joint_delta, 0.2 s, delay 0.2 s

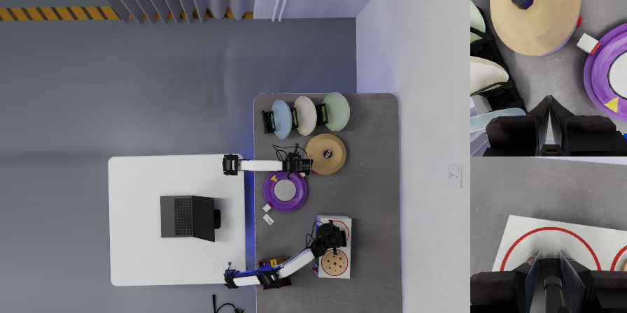R joints 29 132 118 -36 14 16, 552 -65 111, 65 6 -76, 10 -99 0, 26. L joints -2 88 81 -69 -11 16, 323 318 168, 22 18 -96, -26 -93 -24, 0. Camera 63 333 2005, -1 0 -100, 100 -2 -1

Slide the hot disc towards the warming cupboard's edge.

R505480465508507509499 L423484430505529228500
